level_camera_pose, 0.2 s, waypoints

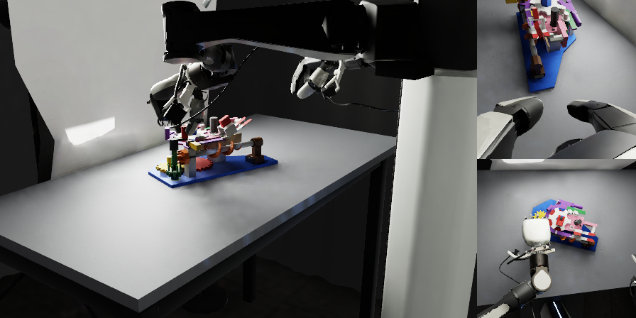R 169 305 1564, -70 67 -24, -36 -4 93, 25, tips -12 -97 79, -12 -47 85, -23 -74 14, -41 -74 7, -58 -73 -5. L -133 357 1326, 16 94 30, -87 -1 50, 13, tips 13 -90 76, 14 -51 76, 18 -72 14, 35 -73 4, 53 -71 -3. Camera 492, 0 31 95, 100 0 0
R542576641430567476464496593025t500500500i500500500m500500500r500500500l500500500 L467589581516594530413499550013t500500500i500500500m500500500r500500500l500500500

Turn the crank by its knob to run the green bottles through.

R542576641430567476464496593031t500501500 L466590575517594530414500550000
